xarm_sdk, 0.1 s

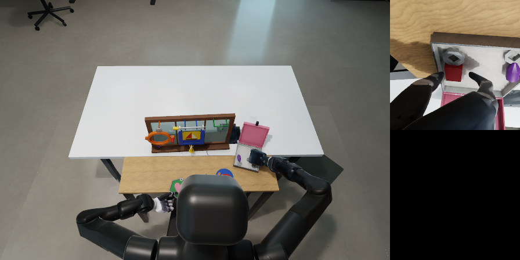R 516 -295 25, 47 -20 -86, 23 97 -10, 40, tips 2 86 169, 1 145 182, -12 97 120, -32 101 120, -51 103 118. L 314 135 1, 49 -87 0, 0 0 -100, 28, tips -13 109 156, -14 161 161, 5 116 106, 20 117 104, 41 119 104. Camera -81 41 1200, 56 1 -83, 3 -100 1
right.set_servo_cartesian([516.0, -294.9, 25.1, -173.3, 29.9, 169.7])
right.set_gripper_position(384)
right.move_thumb(2.0, 86.4, 168.9)
right.move_index(1.1, 144.5, 182.4)
right.move_middle(-12.0, 96.7, 120.1)
right.move_ring(-32.1, 100.8, 119.7)
right.move_little(-50.6, 103.1, 118.4)
left.set_servo_cartesian([313.6, 135.0, 1.3, -89.9, 0.2, -150.7])
left.set_gripper_position(267)
left.move_thumb(-13.2, 109.2, 155.7)
left.move_index(-13.7, 160.8, 161.2)
left.move_middle(4.8, 115.9, 106.4)
left.move_ring(20.2, 116.6, 103.6)
left.move_little(41.1, 119.2, 104.4)

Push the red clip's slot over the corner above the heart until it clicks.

right.set_servo_cartesian([516.7, -294.3, 23.3, -173.1, 29.5, 169.7])
right.set_gripper_position(433)
right.move_thumb(1.9, 87.2, 168.7)
right.move_index(1.1, 144.2, 182.4)
left.set_servo_cartesian([313.5, 135.1, 0.8, -90.1, 0.2, -150.7])
left.set_gripper_position(319)
left.move_thumb(-13.2, 110.1, 155.4)
left.move_index(-13.7, 160.4, 161.2)
left.move_middle(4.7, 115.9, 106.2)
